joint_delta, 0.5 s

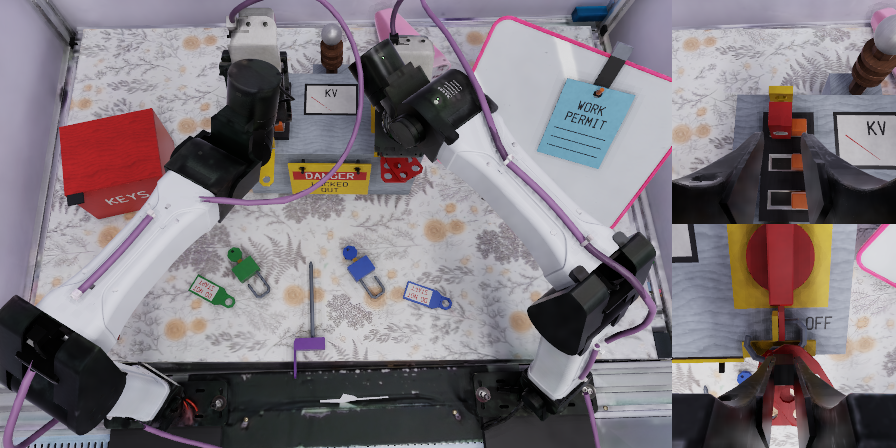R joints 36 112 113 -66 19 34, 376 -77 206, 51 -3 -86, -4 -100 2, 14. L joints -31 94 79 -8 -27 -11, 455 117 261, 93 -3 -36, -4 -100 0, 25. Camera 22 27 893, 31 -1 -95, -3 -100 0

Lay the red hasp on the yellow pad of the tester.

R503503509492505503486 L500500500500500500499
